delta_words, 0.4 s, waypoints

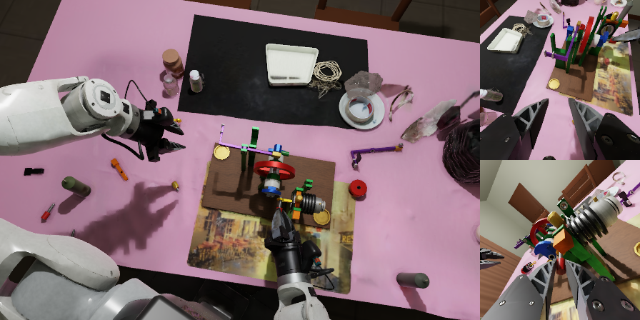R 101 830 136, -10 26 96, 71 69 -11, 14. L -154 755 313, 54 84 7, 12 0 -99, 33. Camera 960, 0 95 33, 100 0 0

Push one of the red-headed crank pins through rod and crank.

R left 15 up 1 near 2 tipaway 0 close 14 L right 0 open 1
